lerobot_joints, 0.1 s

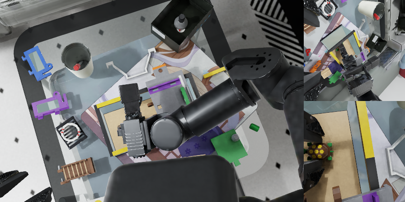R joints -61 -18 115 -101 -131 -24 -70, 304 3 43, 25 -5 -97, -17 -99 1, 33. L joints 50 34 41 -137 41 49 -60, 225 257 265, 34 -78 -52, -63 -60 49, 82. Camera 130 16 1174, 20 -7 -98, -33 -94 0
{"right_j1.pos": -61.0, "right_j2.pos": -18.3, "right_j3.pos": 115.3, "right_j4.pos": -101.4, "right_j5.pos": -130.9, "right_j6.pos": -24.2, "right_j7.pos": -69.9, "right_grip.pos": 40, "left_j1.pos": 49.7, "left_j2.pos": 34.4, "left_j3.pos": 41.4, "left_j4.pos": -137.0, "left_j5.pos": 40.7, "left_j6.pos": 49.0, "left_j7.pos": -59.8, "left_grip.pos": 100}

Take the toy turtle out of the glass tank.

{"right_j1.pos": -62.0, "right_j2.pos": -19.1, "right_j3.pos": 114.9, "right_j4.pos": -104.4, "right_j5.pos": -130.4, "right_j6.pos": -25.0, "right_j7.pos": -71.6, "right_grip.pos": 0, "left_j1.pos": 49.7, "left_j2.pos": 34.4, "left_j3.pos": 41.4, "left_j4.pos": -137.0, "left_j5.pos": 40.7, "left_j6.pos": 49.0, "left_j7.pos": -59.8, "left_grip.pos": 100}
